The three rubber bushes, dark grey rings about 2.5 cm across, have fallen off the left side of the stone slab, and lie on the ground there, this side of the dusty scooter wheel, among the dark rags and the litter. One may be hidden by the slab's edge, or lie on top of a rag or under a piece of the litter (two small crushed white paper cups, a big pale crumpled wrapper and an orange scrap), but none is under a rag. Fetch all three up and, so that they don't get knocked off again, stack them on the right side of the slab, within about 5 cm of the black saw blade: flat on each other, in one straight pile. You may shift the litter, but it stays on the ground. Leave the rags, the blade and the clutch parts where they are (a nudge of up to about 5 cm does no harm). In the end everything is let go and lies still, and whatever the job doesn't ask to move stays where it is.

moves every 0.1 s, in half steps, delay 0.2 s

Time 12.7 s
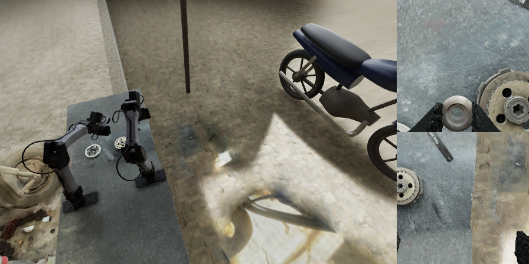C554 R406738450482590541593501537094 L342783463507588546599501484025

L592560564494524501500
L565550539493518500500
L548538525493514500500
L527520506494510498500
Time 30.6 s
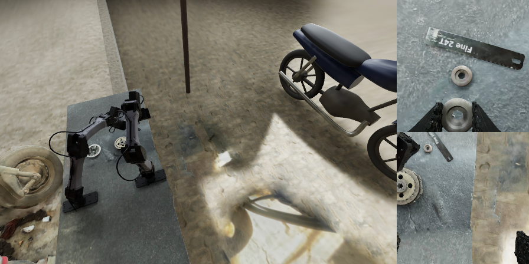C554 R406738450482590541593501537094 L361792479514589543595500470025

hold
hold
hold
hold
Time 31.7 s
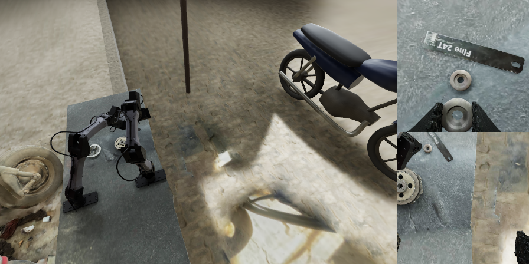C554 R406738450482590541593501537094 L362794481514589544595500470025

L507544514
L502534504
L504524505
L504520505
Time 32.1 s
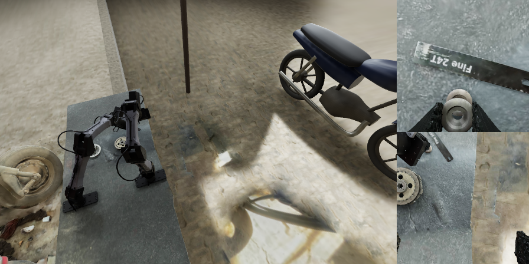C554 R406738450482590541593501537094 L363801484513590542595500470025

L503522507
L503520507
L502522504
L502522501
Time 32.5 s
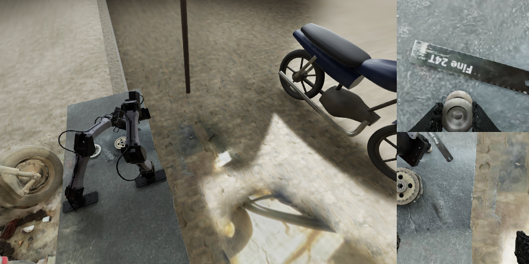C554 R406738450482590541593501537094 L363802485514589543595500469025

L502522501
L500520500
L500520500
L500516500
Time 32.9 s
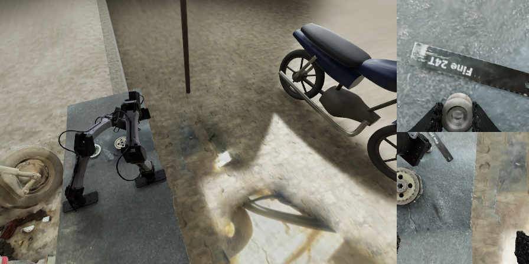C554 R406738450482590541593501537094 L363803485514590542595500469025

L502508501
hold
hold
hold
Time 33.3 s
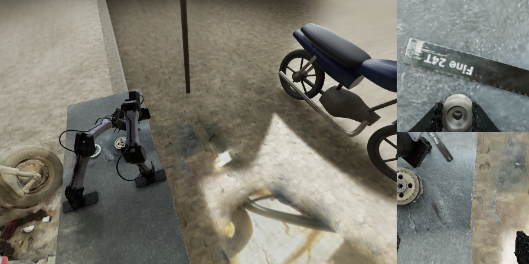C554 R406738450482590541593501537094 L363805485514589543595500469025

hold
hold
hold
L500498500500500500519
L500498500500500500519
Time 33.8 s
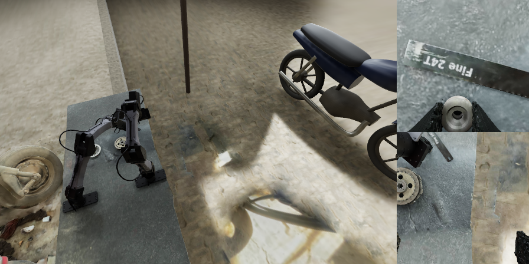C554 R406738450482590541593501537094 L363805485514589543595500469029

L500498500500500500512
hold
hold
hold
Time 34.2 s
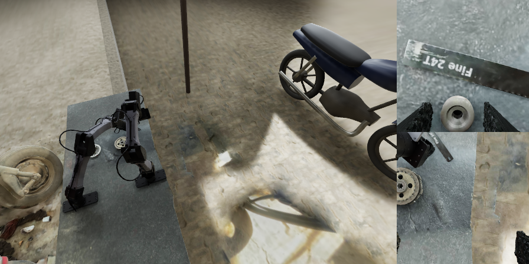C554 R406738450482590541593501537094 L363805485514589543595500469044

L498478499
L498458499
L481430475502498501500
L461402454502496501500
L431382417502492501510
L415354404507488500510
L391358397511480498508
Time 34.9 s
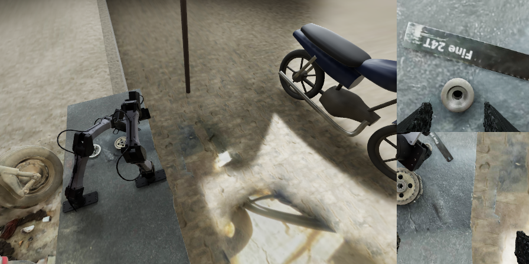C554 R406738450482590541593501537094 L361802477513591538595500469049

L379380397513474499500
L371420394510468500500
L372444397509462501500
L371458398510458500500
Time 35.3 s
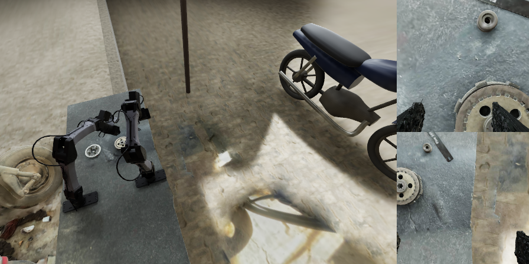C554 R406738450482590541593501537094 L341786455509591540598499481056

L369460402513456502500
L364460401514454505500
L364460401514454507500
L364464398513454506500
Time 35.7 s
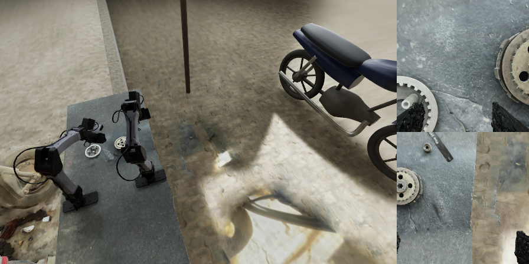C554 R406738450482590541593501537094 L321784436502592540600497502056

L363470393512454508500
L364476387507454507500
L370484381504456508500
L378492374500458507500
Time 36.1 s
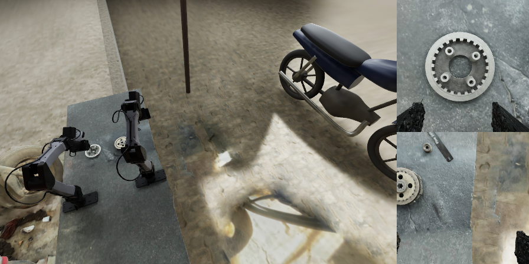C554 R406738450482590541593501537094 L302781421491589544597497526056

L385498367497460505500
L392504364496462502500
L399506364496464502500
L408516365496464499500
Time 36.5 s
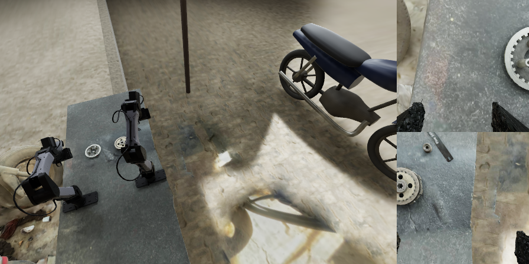C554 R406738450482590541593501537094 L278781401476588540585499553056

L415520368496464499500
L422532370497466501500
L425540372499468502500
L427554376501472503500
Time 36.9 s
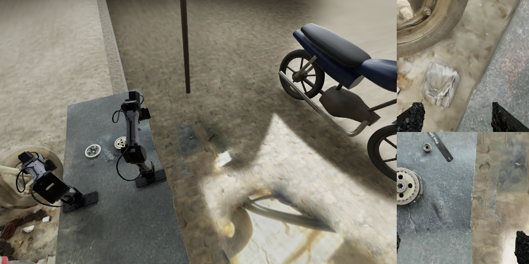C554 R406738450482590541593501537094 L261785377467590529566499575056

L425560382503476507500
L426564385502478511500
L424564384503480514500
L423568382502480516500
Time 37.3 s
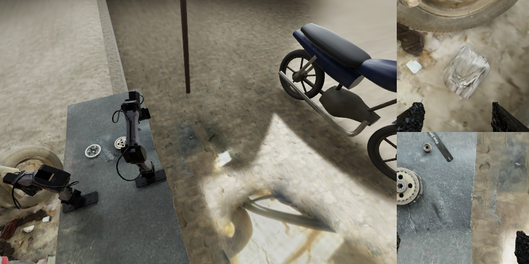C554 R406738450482590541593501537094 L251798354466592521546497589056

L422570380499480516500
L424572381498482518500
L423570378498482518500
L416568374495480518500
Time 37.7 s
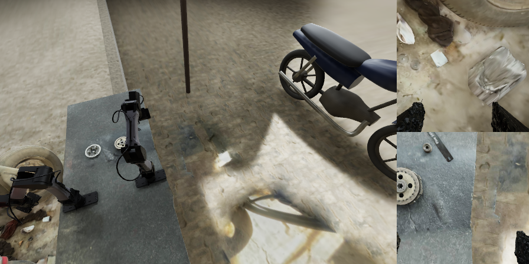C554 R406738450482590541593501537094 L244813334465592516530495595056

L404564367493480522500
L398572376492482523500
L403586383491482520500
L410604408493486517500
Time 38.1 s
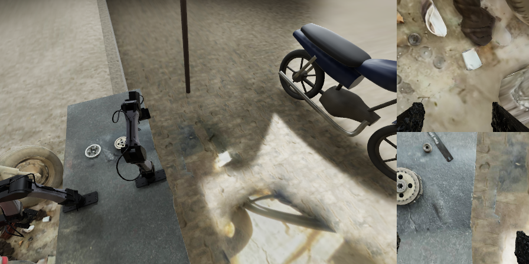C554 R406738450482590541593501537094 L234833313462592510514495599056

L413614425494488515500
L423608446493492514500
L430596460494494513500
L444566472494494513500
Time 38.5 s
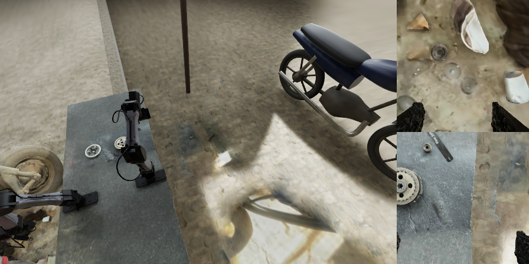C554 R406738450482590541593501537094 L225853305460591507510496599056

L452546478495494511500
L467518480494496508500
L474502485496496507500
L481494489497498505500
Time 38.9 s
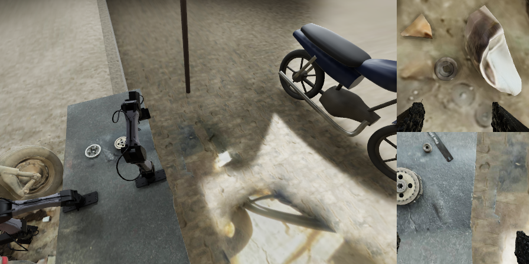C554 R406738450482590541593501537094 L221864302457590506508497600056

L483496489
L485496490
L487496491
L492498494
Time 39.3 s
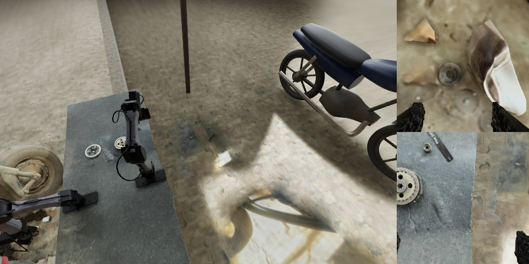C554 R406738450482590541593501537094 L219863301456589505507498600056

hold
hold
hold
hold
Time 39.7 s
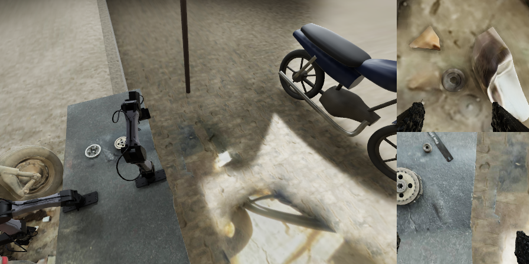C554 R406738450482590541593501537094 L218863301455589505507498600056

hold
L501502503499516497500
L501502506501534496500
L502502508502552494500
L510506517507562493500
L516510523510572492500
L520512523511578491500
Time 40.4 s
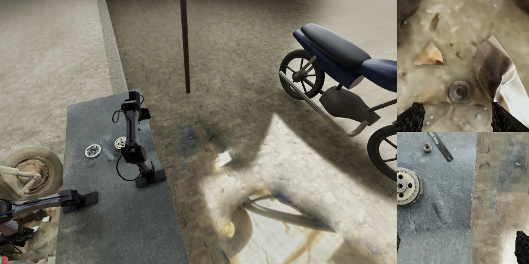C554 R406738450482590541593501537094 L213862300455589509524503597056

L515516520510572492494
L512516518512566493494
L517530518512546493500
L520542516513528495500
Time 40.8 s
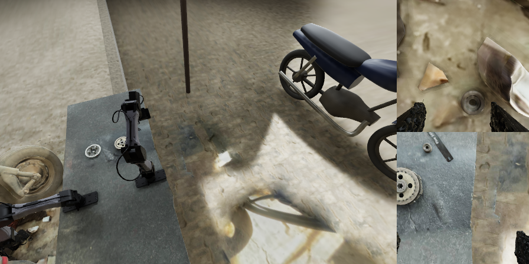C554 R406738450482590541593501537094 L208863297459589520554506584051

L529544522514514493500
L531540521514506493500
L524528518512504496500
L512522511510504500500
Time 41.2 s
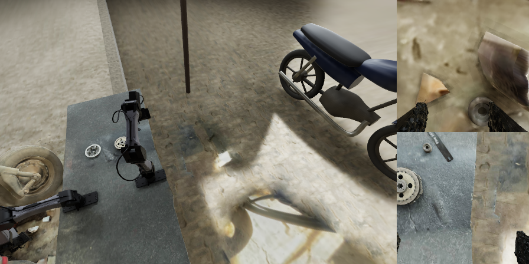C554 R406738450482590541593501537094 L209870298463590524561504579051

L512522515510504500500
L516524523512506496500
L518516524512506496500
L513508521511504498500
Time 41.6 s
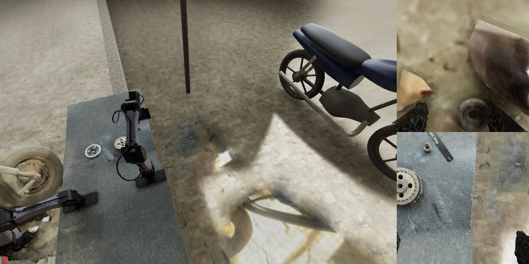C554 R406738450482590541593501537094 L210875299465590525561502579051

L512500515510504500500
L513500516510504500500
L514502515510504500500
L514500515510504500500
L513502516508504498500
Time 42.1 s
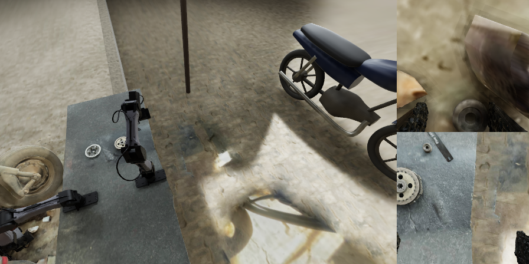C554 R406738450482590541593501537094 L210875299464590526562502579051

L512502515508504498500
L512504511507502497500
L513504509505502496500
L511504505
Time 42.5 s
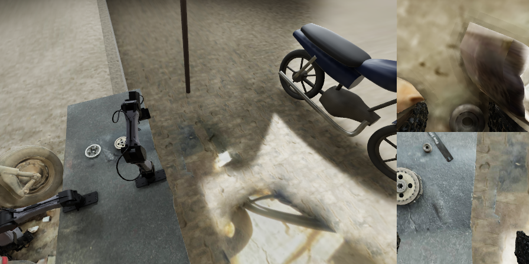C554 R406738450482590541593501537094 L210875300463589529563501578051

L509502501
L507500500
L504500498
hold
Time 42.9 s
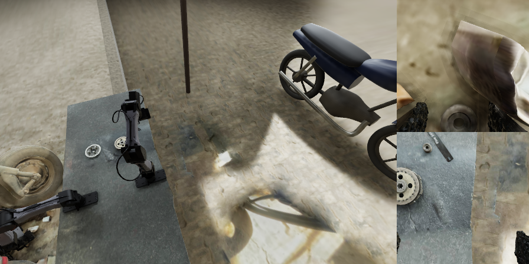C554 R406738450482590541593501537094 L211875301465589530564499577051

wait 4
L506500494
L510500492
L510500492
L508500496
L506500499
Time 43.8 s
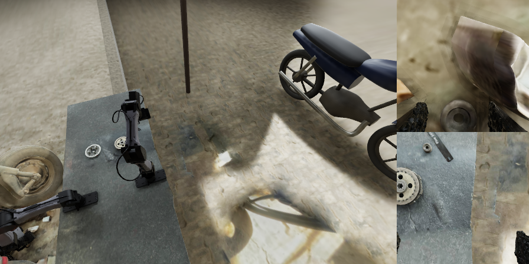C554 R406738450482590541593501537094 L212875300465588530563499577051

hold
hold
L504500501
hold
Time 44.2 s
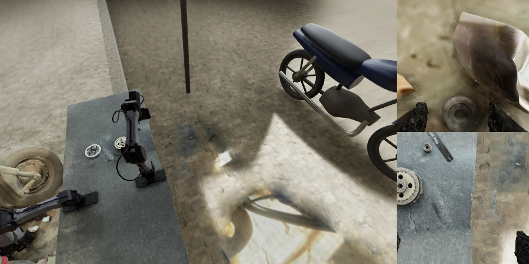C554 R406738450482590541593501537094 L212875300465588530563499577051

hold
hold
hold
hold
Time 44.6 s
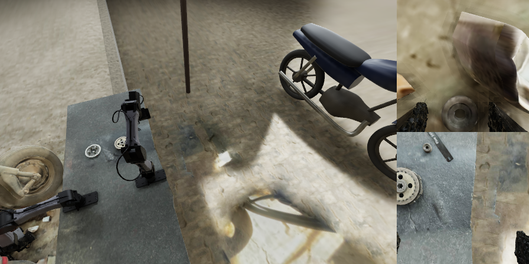C554 R406738450482590541593501537094 L212875300464588530564499577051

hold
hold
L502500501499498497471
L502500501499498497471
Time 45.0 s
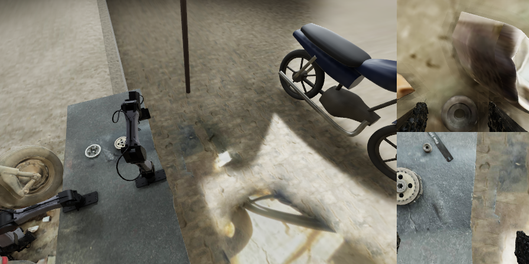C554 R406738450482590541593501537094 L212875300464588530564499577051

L502500501499498497486
hold
hold
hold
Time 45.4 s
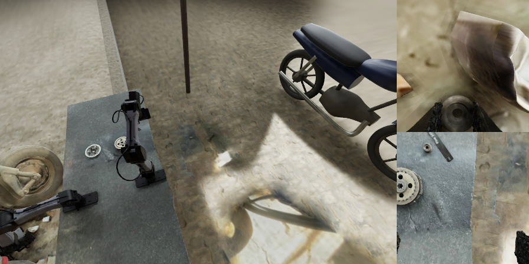C554 R406738450482590541593501537094 L213875300464588530564499577026

L502480497499498497506
L502462497
L502424494
L488386485497502505500
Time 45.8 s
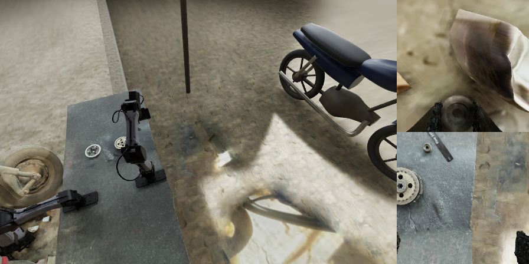C554 R406738450482590541593501537094 L215875301467589531562496578026

L469336474493502514500
L458306466491504520500
L473304489493506522500
L497318515495510518500
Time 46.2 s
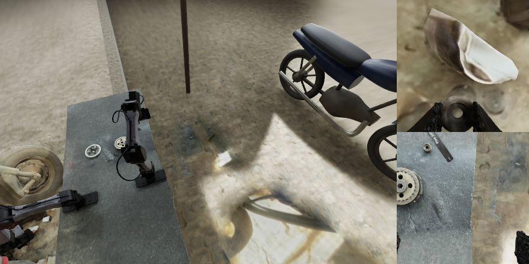C554 R406738450482590541593501537094 L219858302472591532562492578026

L522344556498516513500
L530360581499520512500
L530374602498524513500
L528380616497528515500
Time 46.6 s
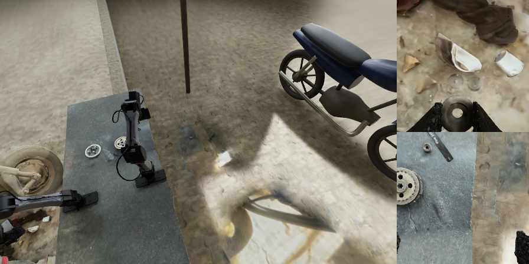C554 R406738450482590541593501537094 L225834308471590531563493577026

L528384616499526516500
L529388611499524516500
L529390611499522516500
L534392614500520514500
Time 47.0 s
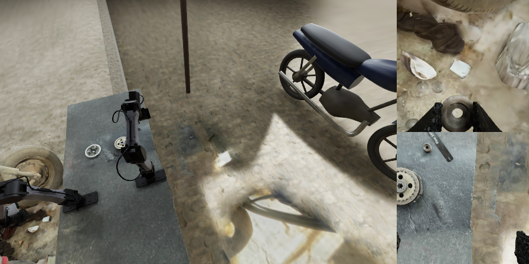C554 R406738450482590541593501537094 L235817328476590535574494567026

L539394618501520513500
L543398618502518511500
L549404620503518509500
L554410621504518508500
